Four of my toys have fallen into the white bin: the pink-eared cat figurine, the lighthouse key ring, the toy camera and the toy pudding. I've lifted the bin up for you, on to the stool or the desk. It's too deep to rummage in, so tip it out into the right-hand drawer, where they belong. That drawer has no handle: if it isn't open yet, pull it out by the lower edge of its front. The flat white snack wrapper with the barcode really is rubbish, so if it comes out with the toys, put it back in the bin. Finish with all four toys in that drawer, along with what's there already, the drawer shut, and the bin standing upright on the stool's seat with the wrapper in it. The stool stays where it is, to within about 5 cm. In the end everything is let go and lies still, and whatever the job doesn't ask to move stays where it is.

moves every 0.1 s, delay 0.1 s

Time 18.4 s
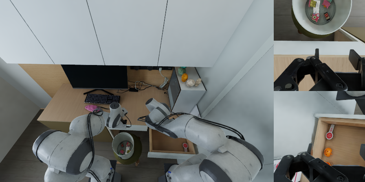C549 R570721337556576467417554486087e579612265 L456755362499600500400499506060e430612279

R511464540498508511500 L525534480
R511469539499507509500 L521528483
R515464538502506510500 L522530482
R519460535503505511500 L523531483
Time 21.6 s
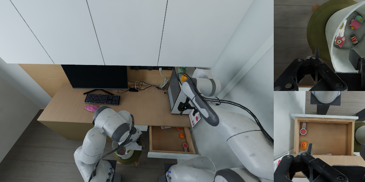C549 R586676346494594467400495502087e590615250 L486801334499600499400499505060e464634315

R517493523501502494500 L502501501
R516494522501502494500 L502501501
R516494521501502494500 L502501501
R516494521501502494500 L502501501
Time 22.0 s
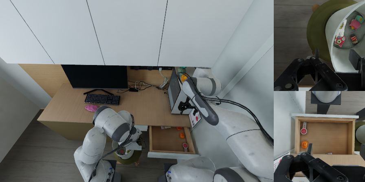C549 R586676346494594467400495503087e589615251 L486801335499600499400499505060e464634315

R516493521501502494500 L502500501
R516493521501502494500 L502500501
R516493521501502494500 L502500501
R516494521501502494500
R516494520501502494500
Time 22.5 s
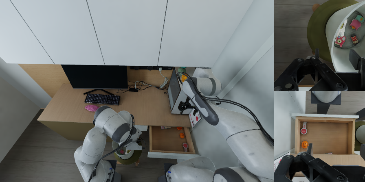C549 R586676346494594467400495503087e589615251 L487801335499600500400499504060e464634315

R514495519501501495500
R513496517501501495500
R513496516501501495500
R512495515501501495500
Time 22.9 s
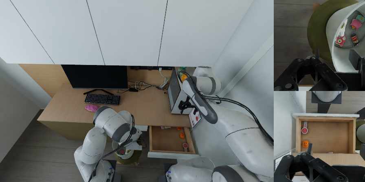C549 R587676347495594467400496504087e588615252 L487801335499600500400499504060e464634315

R512495515501501495500
R512495515501501495500
R512496515501501495500
R512496515501501495500
R510497514501501496500
R509497512501500496500
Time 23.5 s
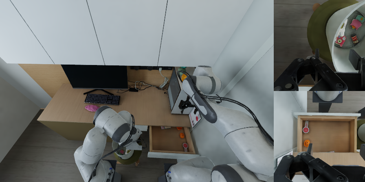C549 R588675348496595468400497504087e588614253 L487801335499600500400499504060e464634315

R509498511501500497500
R508497510501500497500
R508498510501500497500
R508498510501501497500
R508498510501501497500 L499507501500500500491
R508498509501501497500 L497513502500500500491
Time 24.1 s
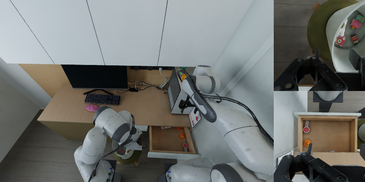C549 R588675349496595468400497504087e588614253 L487801335499600500400499504058e465635315

R508498510501500497500 L497524503500500500488
R507498510501500497500 L497533503
R507498510501500497500 L499539502500501500492
R507498510501500497500 L500542501
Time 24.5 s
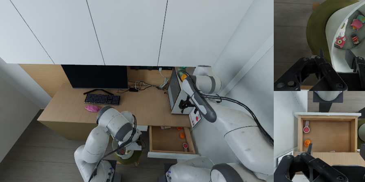C549 R588675349496595468400497504087e588614253 L486806335500600500400500503046e468639318

R507498510501500497500 L501537501
R507498510501500497500 L501531502
R506498509 L501520503500502500460
R505499507 L501511503500502500460
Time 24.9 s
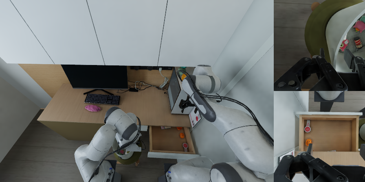C549 R589675350498595468400499504087e588614254 L486816335499600500400499503041e474648322

R503500505 L501504503500502500460
R502500503 L501500503500502499470
R501500502 L501499502500502499480
L500499502500502499490
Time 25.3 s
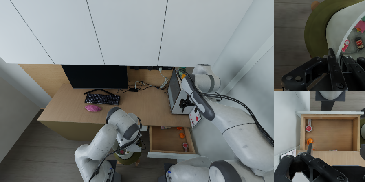C549 R590674351499595468400500504087e587614255 L486819335499600500400499503010e476651323

L500499501500502499490
L500499501500502499490
L501490501
L501481501
L501466501
L500452500
L499455500
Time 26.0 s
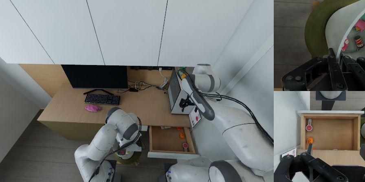C549 R590674351499595468400500504087e587614255 L487816336500600501400500503009e474648322

L497463498
L494473496
L492481495498502501491
L492485494498502501491
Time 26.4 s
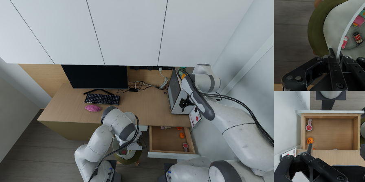C549 R590674351499595468400500504087e587614255 L488810337501600502400501502009e471643319

L493487495498502501491
L494486496498502501491
L495486497
L495486497
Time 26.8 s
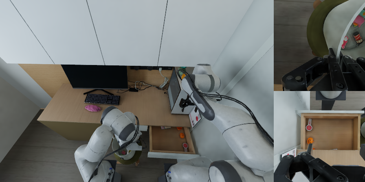C549 R590674351499595468400500504087e587614255 L487810336500600501400500502009e471642319

L496486497
L496478497
L497470499499502499491
L497450500499502498491
L497432500500502497491
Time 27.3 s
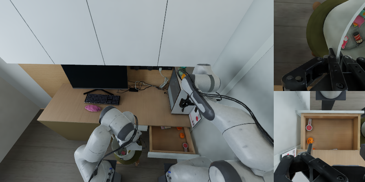C549 R590674351499595468400500504087e587614255 L487807336500600500400500502009e466637317

L496416500500503496491
L493429500501503497491
L489425502502503497491
L486422502502503498491
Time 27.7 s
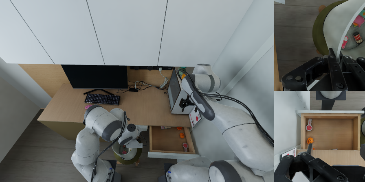C549 R590674351499595468400500504087e587614255 L489791336505600498400505502009e453626311

L488415500501503498491e460457373
L488428501502503499491e475467382
L487418500503504499491e478475355
L487409499504504498491e475487340
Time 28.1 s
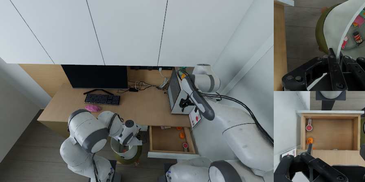C549 R590674351499595468400500504087e587614255 L489774336508600495400508501009e441617291

L488426501505504498491e480495367
L490422505507503498491
L492420507507503497491
L496415505505502496491
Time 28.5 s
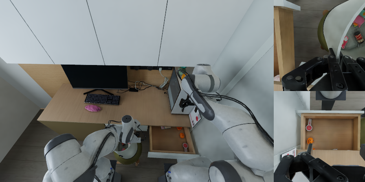C549 R590674351499595468400500504087e587614255 L488756335510599495401510502009e437614264

L500411505504502493491
L511408508504502489491
L518409509503502486491
L525411511502502483491
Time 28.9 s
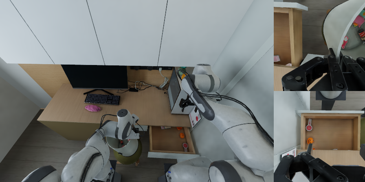C549 R590674351499595468400500504087e587614255 L488734336516599497401516502009e429620241

L529413512501502480491
L532414513501502479491
L534414514500502478491
L535416514500502478491
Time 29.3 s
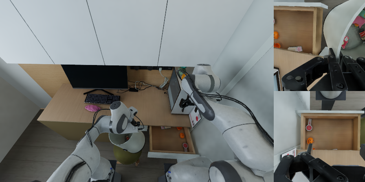C549 R590674351499595468400500504087e587614255 L496709339536593498407536502009e423624234

L536419514500501478491
L541434512500501477491
L546449510500501475491
L551467507499502474491
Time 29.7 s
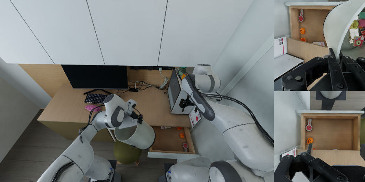C549 R590674351499595468400500504087e587614255 L505693341553585498415553502009e421623234

L554480509499501473491
L541489511500500479491
L540493512500500479491
L542493512500499478491
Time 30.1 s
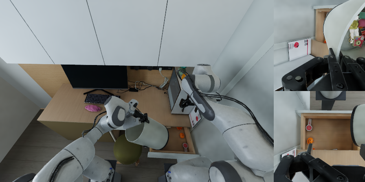C549 R590674351499595468400500504087e587614255 L520689340573568495432573502009e418621240

L534491512501499481491
L538493511501499480491
L542494511500499477491
L534493511501498481491
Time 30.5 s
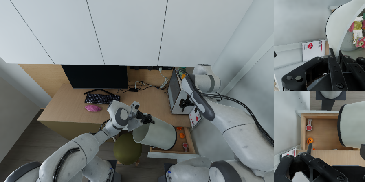C549 R590674351499595468400500504087e587614255 L530690340585553494447585502009e418617248

L535501510500498480491
L535508510500498479491
L529505511501498482491
L531510509500499480491
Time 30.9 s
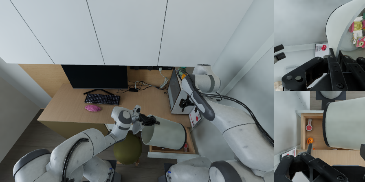C549 R590674351499595468400500504087e587614255 L539693340592538494462592501009e421615256

L534512508500499478491
L530506508500499480491
L532510508500499478491
L535513508500499476491
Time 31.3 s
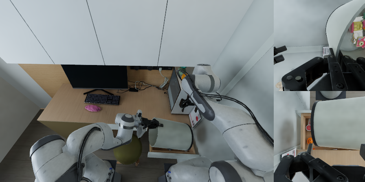C549 R590674351499595468400500504087e587614255 L546700338597522494478597500009e427613268

L531507509500499479491
L528514511500498477491
L525517512500498475491
L518521513500498471491
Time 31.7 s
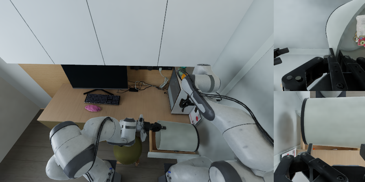C549 R590674351499595468400500504087e587614255 L553707336600504494496600499009e436614284

L511527515499498469491
L505531518499497469491
L501534520498497468491
L500531519499498470491
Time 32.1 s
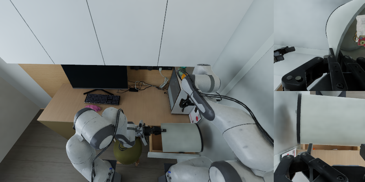C549 R590674351499595468400500504087e587614255 L554716335597478495522597498009e448623306

L499527516499499472491
L499519514500500476491
L499510511500500479491
L498502508501501481491
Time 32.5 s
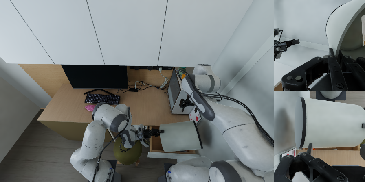C549 R590674351499595468400500504087e587614255 L553728338590457498543590497009e459643329

L497497506501501482491
L496495504501501483491
L495495504501501483491e510535517
L495495503501501484491e509533515
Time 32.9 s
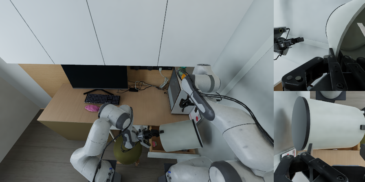C549 R590674351499595468400500504087e587614255 L553731339585447498553585496009e462653336

L496495503501501485491
L498495500502502487491
L499494499502502487491
L499493498502502488491
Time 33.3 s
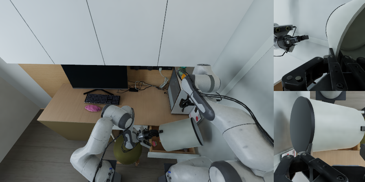C549 R590674351499595468400500504087e587614255 L552732340581441499559581496009e464659339

L499493498502502488491
L499493497502502488491
L499492497502502487491
L499488497502502486491
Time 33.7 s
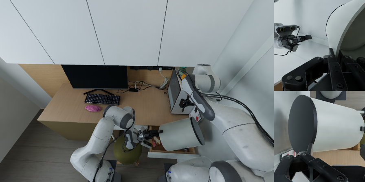C549 R590674351499595468400500504087e587614255 L552733341577436499563577496009e465664340

L500483497501501485491
L500481497501501486491
L501479497501501487491
L500483497502501489491
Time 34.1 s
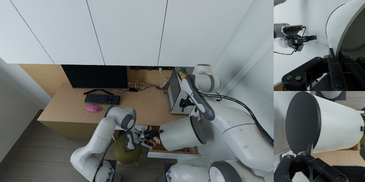C549 R590674351499595468400500504087e587614255 L552731341572431499569572496009e466668341

L499486498502501491491
L498488498502501492491
L497490497502501493491
L497490497502501493491
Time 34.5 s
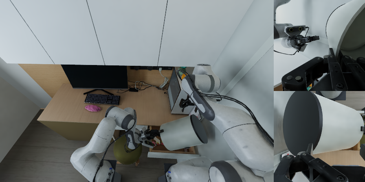C549 R590674351499595468400500504087e587614255 L553730341570428499571570496009e467668341

L497490497502501494491
L497489497502501494491
L497489497501501494491
L497486497502501496491
L496483497502501499491
L495476497502501507491
L495468497503501514491
L493460498503501521491
L491452500502501524491
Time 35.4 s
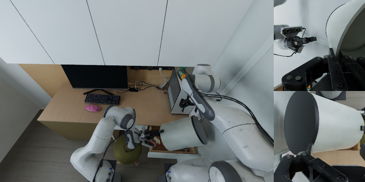C549 R590674351499595468400500504087e587614255 L553729340575434498566575497009e465662339

L487449499501502526491
L483448498501501527491
L479449497501501527491
L475449497501501527491
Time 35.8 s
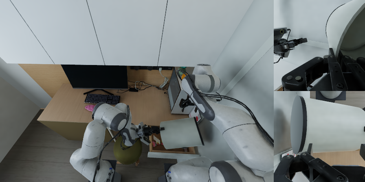C549 R590674351499595468400500504087e587614255 L553720342590456496544590498009e455638326

L473450498501500526491
L472450499501499526491
L471450500500499525491
L472450499500499525491
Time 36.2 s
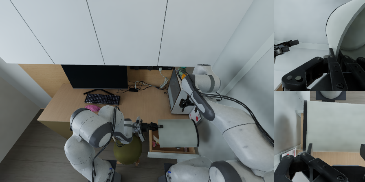C549 R590674351499595468400500504087e587614255 L547710343599488495512599500009e441618297

L474450496501500525491
L476452495501500525491
L475454496501499525491
L474457498501499525491
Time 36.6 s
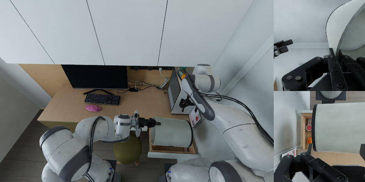C549 R590674351499595468400500504087e587614255 L541701343599512494488599501009e429613274

L469463500502498525491
L465468503502498525491
L460473506502497524491
L456477508502496524491
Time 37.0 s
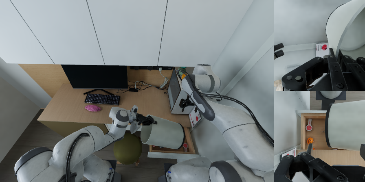C549 R590674351499595468400500504087e587614255 L532695342592539493461592503009e420615255

L454479510502496525491
L453481511502496525491
L454482510502496525491
L456483508502496525491
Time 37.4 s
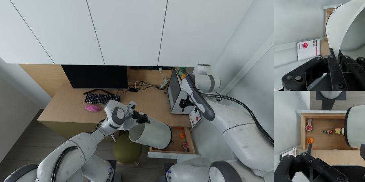C549 R590674351499595468400500504087e587614255 L517693342576565494435576505009e418619243

L461497506502497525491
L466510504502497524491
L477511504501497518491
L483519503501497516491
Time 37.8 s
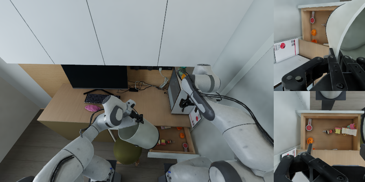C549 R590674351499595468400500504087e587614255 L506697342557582496418558505009e420622237

L485525503501497515491
L484533502501497516491
L487526504502497512491
L487528507503497513491
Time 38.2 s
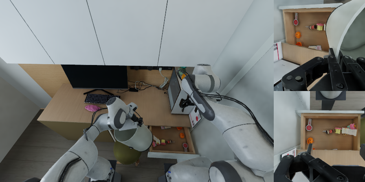C549 R590674351499595468400500504087e587614255 L502705340547588495412547505009e423622236

L487531508503497514491
L485536507503497516491
L489527508503498513491
L489529508503498513491e512494513
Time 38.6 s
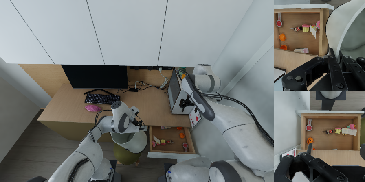C549 R590674351499595468400500504087e587614255 L498718338533594496406533505009e427622237

L489531509503498513491
L488537508503498515491
L491529508503498512491
L493531509503498510491
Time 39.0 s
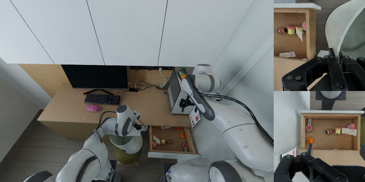C549 R590674351499595468400500504087e587614255 L494729337520598497402521506009e430620240

L495533511503498509491
L495539511503498510491
L497531510502499508491
L500533510502499507492
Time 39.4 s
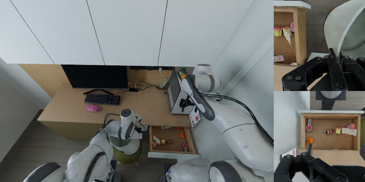C549 R590674351499595468400500504087e587614255 L492740337512599498401512505009e434618247

L502535511502499507491
L503541511502499507491
L503533510501499505491
L504536509501499505492
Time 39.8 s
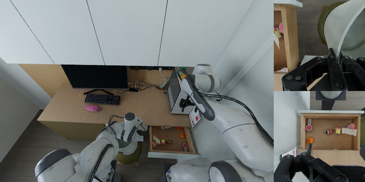C549 R590674351499595468400500504087e587614255 L491751337505600499400505505009e439616257

L505538509501499505491
L506543509501500505491
L508534507
L510537506499499501491
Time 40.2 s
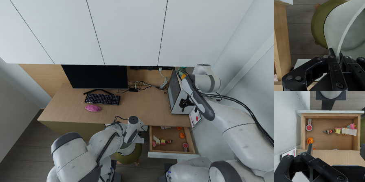C549 R590674351499595468400500504087e587614255 L490761338498600501400498505009e442614270

L511539506499499500491
L512544507500499500491e477519614
L515537506e480520598
L516544505498498497491e488528597
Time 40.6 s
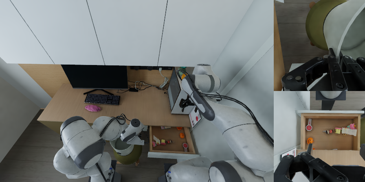C549 R590674351499595468400500504087e587614255 L488770338493600502400493506009e440615290

L515551504497498497491e500535591
L514555502497498498491
L514543502497498498491
L514542504
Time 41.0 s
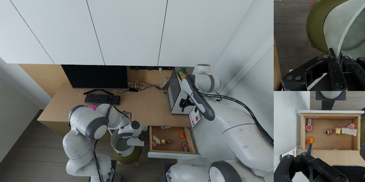C549 R590674351499595468400500504087e587614255 L489786338494600499400494505009e439624314

L514542507
L512546509
L511537507
L511540506
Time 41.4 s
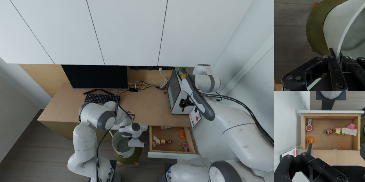C549 R590674351499595468400500504087e587614255 L489797339494600499400494504009e445633326

L511539505
L510539506
L510534505
L510530504
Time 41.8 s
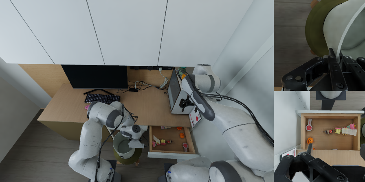C549 R590674351499595468400500504087e587614255 L490806339494600499400494504009e451640332

L510524504
L509520504
L508516503
L507513503
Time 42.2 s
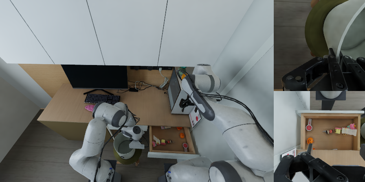C549 R590674351499595468400500504087e587614255 L490814340494600499400494504009e455647335

L507511502
L507510501e513511500
L507510501e513510500
L507509501
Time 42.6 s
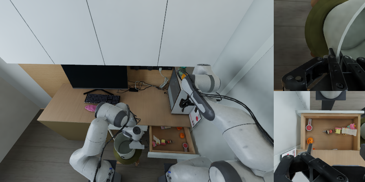C549 R590674351499595468400500504087e587614255 L490817340494600499400494504009e457650337

L507507500
L506505501
L506504501
L505504501
